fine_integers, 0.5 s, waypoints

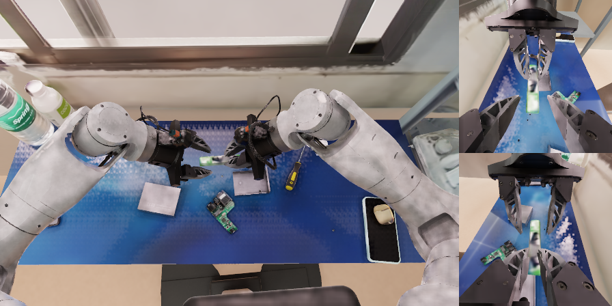R 354 9 115, -1 69 -73, 100 0 0, 15. L 353 63 116, -1 -71 -71, -100 0 1, 48. Camera 99 26 794, 37 -2 -93, -6 -100 0
35436,947,11517,-17736,-17786,-7013,1476,35272,6311,11632,17555,-17586,7192,4845

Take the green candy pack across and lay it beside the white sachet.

36386,-9476,10288,-20686,-15313,-8178,0,32379,13276,11693,20697,-14921,8641,4814
